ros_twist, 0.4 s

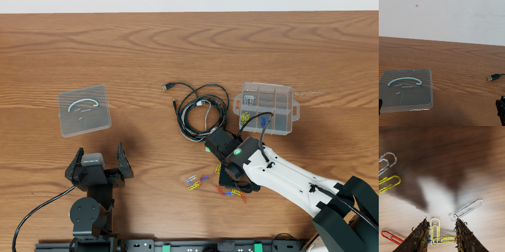R 187 -71 26, -4 -3 -100, -17 -99 3, 17. L 240 270 166, 99 11 -13, 12 -99 2, 86. Camera 41 30 897, 34 3 -94, 1 -100 -3

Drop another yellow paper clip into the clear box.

right_twist: {linear: {x: -0.005, y: 0.003, z: -0.006}, angular: {x: 0.00, y: 0.02, z: -0.01}}
right_gripper: {position: 0.018}
left_twist: {linear: {x: 0.000, y: 0.000, z: 0.000}, angular: {x: 0.00, y: 0.00, z: 0.00}}
left_gripper: {position: 0.086}
